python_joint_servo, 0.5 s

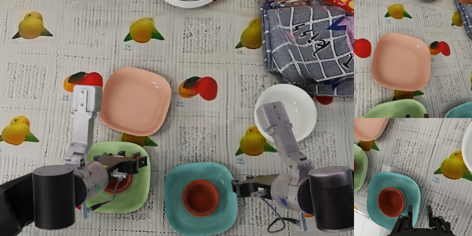R joints 35 68 -60 -126 120 40 -45, 308 -142 80, 22 36 -91, 28 -91 -30, 25. L joints -33 51 64 -122 -112 22 58, 353 84 73, 42 -32 -85, -12 -95 30, 25. Camera 172 -17 981, 28 1 -96, 3 -100 0
right.servo_j([0.608, 1.191, -1.042, -2.198, 2.099, 0.699, -0.788])
right.gripper.move(0.025)
left.servo_j([-0.575, 0.888, 1.115, -2.136, -1.953, 0.375, 1.008])
left.gripper.move(0.025)

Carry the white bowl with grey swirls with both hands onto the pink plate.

right.servo_j([0.579, 1.342, -1.006, -2.244, 2.110, 0.562, -0.785])
left.servo_j([-0.637, 0.582, 1.150, -2.001, -1.891, 0.385, 1.191])
